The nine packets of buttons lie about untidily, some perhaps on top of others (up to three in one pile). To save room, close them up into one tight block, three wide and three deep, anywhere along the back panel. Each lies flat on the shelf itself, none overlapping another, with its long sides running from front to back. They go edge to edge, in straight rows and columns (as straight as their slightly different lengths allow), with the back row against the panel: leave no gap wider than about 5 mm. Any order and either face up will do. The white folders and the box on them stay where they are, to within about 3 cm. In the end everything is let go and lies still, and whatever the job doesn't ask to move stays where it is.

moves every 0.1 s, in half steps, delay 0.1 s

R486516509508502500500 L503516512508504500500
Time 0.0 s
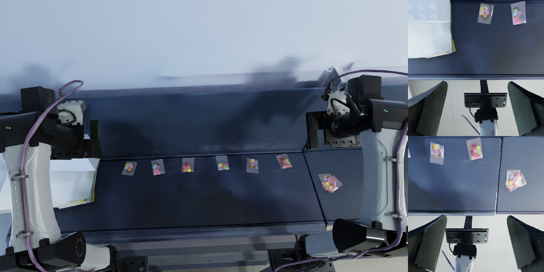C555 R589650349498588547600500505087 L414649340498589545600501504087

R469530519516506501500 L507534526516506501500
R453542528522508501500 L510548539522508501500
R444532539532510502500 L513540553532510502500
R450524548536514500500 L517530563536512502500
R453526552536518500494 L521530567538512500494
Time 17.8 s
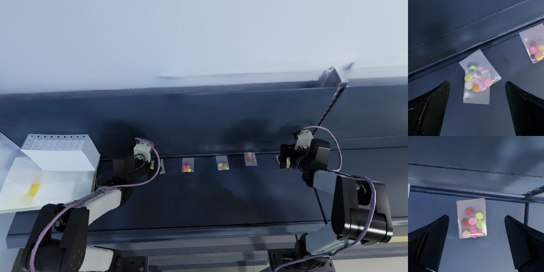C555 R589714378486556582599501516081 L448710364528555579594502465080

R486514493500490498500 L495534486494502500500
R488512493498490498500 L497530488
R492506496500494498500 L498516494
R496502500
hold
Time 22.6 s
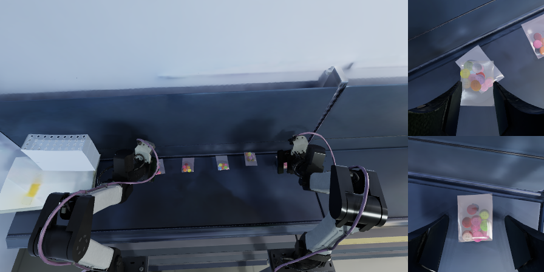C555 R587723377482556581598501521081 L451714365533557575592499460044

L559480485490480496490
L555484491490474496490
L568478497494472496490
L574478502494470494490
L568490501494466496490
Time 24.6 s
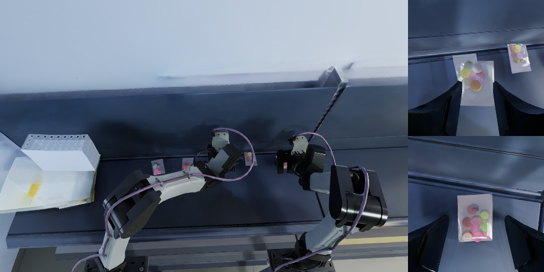C555 R587723377482556581598501521081 L523706369518557580598482491044

L554524497498470506490
L550534502498474508490
L544540506498480510490
L516540503497484512490
L490546508497486514490
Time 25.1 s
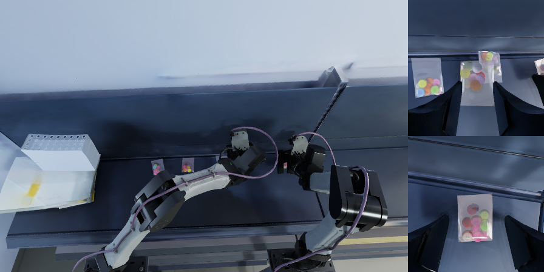C555 R587723377482556581598501521081 L542710372514557581598478499044

L475546511499486514490
L477544519502488510490
L477538517502488510490
L479532521504488508490
L481522525504488504490
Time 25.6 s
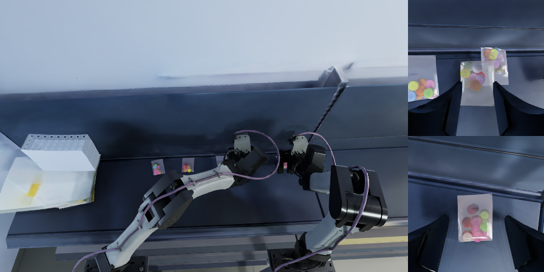C555 R587723377482556581598501521081 L541717373511559580598482500044

L483516527506490504490
L483514525506490504490
L485512519504492504490
L487514517504492506490
L487516517504494506490
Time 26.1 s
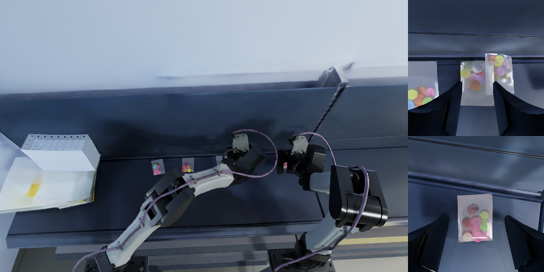C555 R587723377482556581598501521081 L541720376510559580598481502044

L487518517504494506490
L483516513504494506490
L486512509504494506490
L486508507504494506490
L486508505502494506490
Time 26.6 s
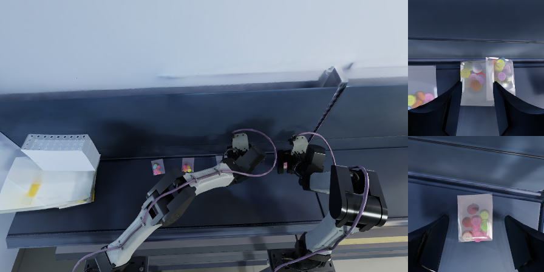C555 R587723377482556581598501521081 L541721377510558581598481502044

L486510505502494506490
L486508505502494506490
L486506505502494506490
L488502505502496504490
L490502502
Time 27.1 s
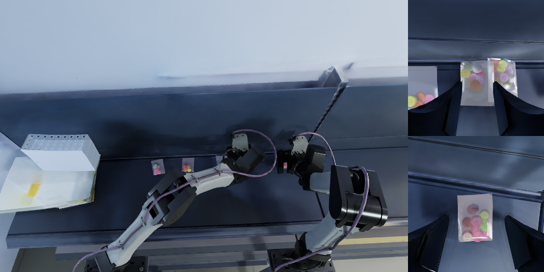C555 R587723377482556581598501521081 L540721378508558581598482503044

L494502500
L496502498
L498504496
L498504496
L498504496
L498504496
L498504496
L498504496
L498502496
L498502498
hold
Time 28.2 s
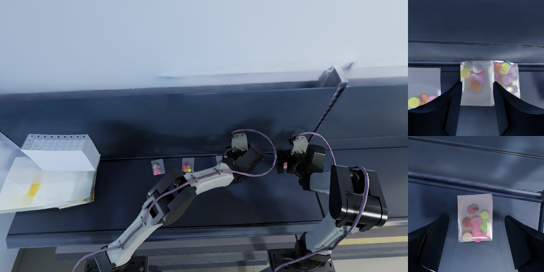C555 R587723377482556581598501521081 L539721378507557582598483504044

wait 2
L496502504
L494502508
L494502508
L496502508
R500508500500500500460 L498506504500500500514
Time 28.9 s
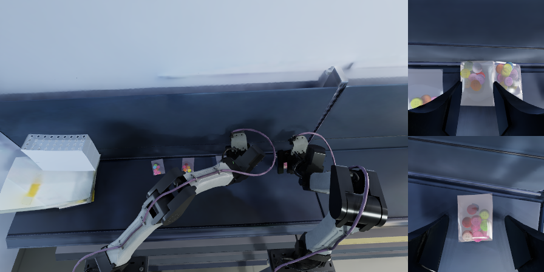C555 R587723377482556581598501521081 L538722379506558582599484504044

R500518500500500500460 L500512502500500498508
R500516500500500500469 L502510500500500498505
R498514496498500500488 L502510500
R498514490494500500489 L502510500500500498486
R498512490494500500489 L502510500500500498486
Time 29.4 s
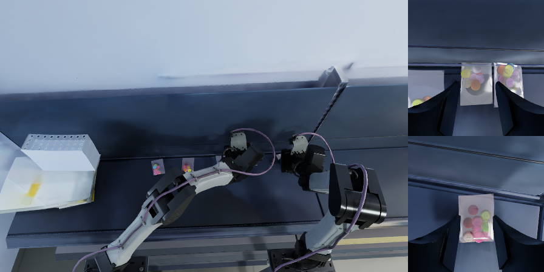C555 R587723378482554582598500521046 L538722379506558582599484504049

R500500490494500500490 L502510500500500498491
R500486490494500500490 L502510500
R498466490494500500490 L502508502
R498446490494500500490 L504504502
R492436494496504504490 L504500502500500498517
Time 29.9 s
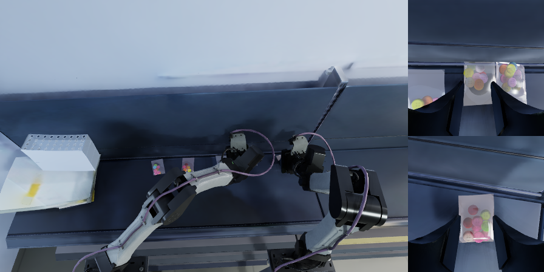C555 R587722376482557580598502521045 L538723379506558582599484504038

R488430501498508506490 L502500500500500498517
R472438501498512510490 L500490498500500500511
R458446496497516512490 L498482494
R452454494497518512490 L499462484
R456456492497522512490 L499440474
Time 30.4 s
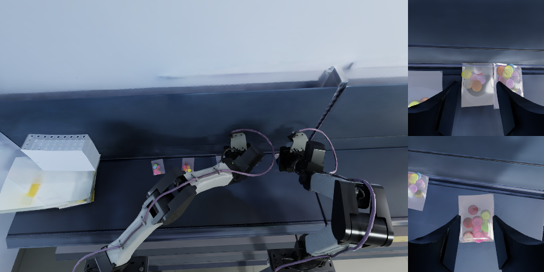C555 R579714374479557579598508519045 L538722380506557582598483504054

R462466492498522510490 L471430471498496508513
R466474490498522510490 L437420473497492516513
R474480491498520508490 L427412474499490518509
R472486491498522508490 L419426482503486520514
R468488490498522508490 L414446488505486522513
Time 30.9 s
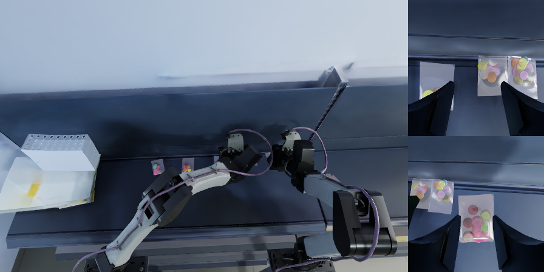C555 R571711373481557580598515513045 L532720376500560580599491506070

R474490491498520506490 L422460492505486520508
R484496497500516502490 L444478499503490514500
R490504506502516500490 L468480504506492506500
R495518518502512498490 L484480503508496502500
R499528530502510498490 L486486503506496500500
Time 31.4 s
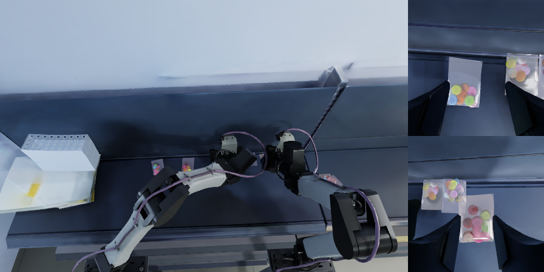C555 R564713371483559579598518508045 L523722374491560580599500511080

R506528536504510498490 L488492499
R506508538510508498490 L490494498
R504490544514508499490 L490498498
R506484546516508499490 L490500496
R506486544514508499490 L490502496
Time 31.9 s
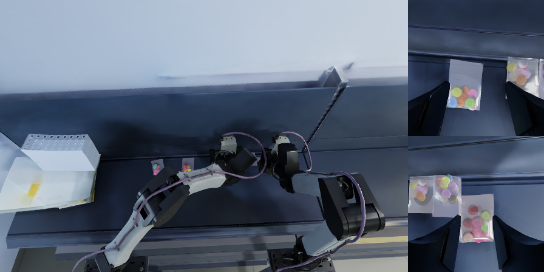C555 R564722373483562576598518506045 L522722375490558581599499512080

R506484544512508499490 L490506494
R506486540510508498490 L490506494
R508488538508508498490 L490508494
R508492534508508498490 L490512492
R508496532506508498490 L490512492
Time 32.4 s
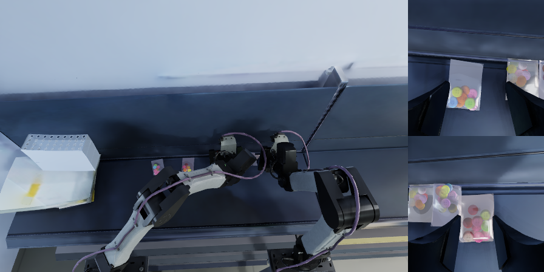C555 R563722377483559579598519507045 L522722376490556582599499513080

R507496526504506498490 L490512492
R509496520502506498490 L490512492494502504500
R509496514500506496490 L490512490494502504500
R509496514500506496490 L490512492494502504500
R507496514500506496490 L490512492494502504500
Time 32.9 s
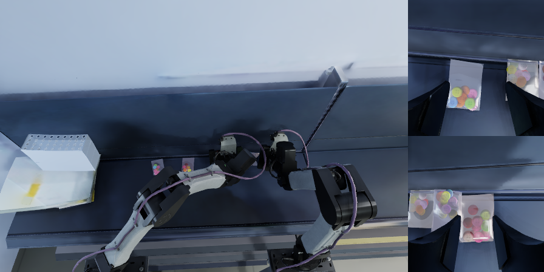C555 R563722378483558580598519507045 L522722376490556582599499513080

R509496514500506498490 L490512490494502504500
R510496510500506498490 L490512490494500504500
R508496506 L490512490494500504500
R506496504 L490512490494500504500
R504496504 L490512490494500504500
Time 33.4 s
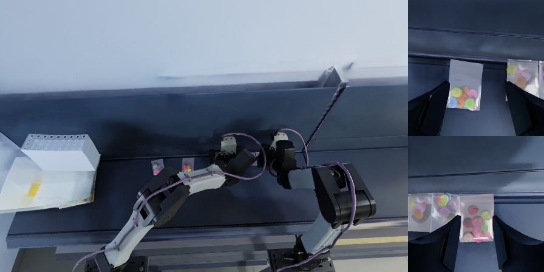C555 R564722380485558580598518506045 L522722376490556582599499513080

R502496502 L490512490494500504500
R500496502 L490512490494500504500
R500496502 L490512490494500504500
R500496502 L490512490494500504500
R500496502 L490512490494500504500
R500496502 L490512490494500504500
R500496502 L490512490494500504500
R500496502 L490512490494500504500
R498496502 L490512490494500504500
R498496502 L490512490494500504500
R498496508 L490502490494500504500
R497494514 L490492490494500504500
R497496512 L489474489494504504500
R500504504 L484458491494506504500
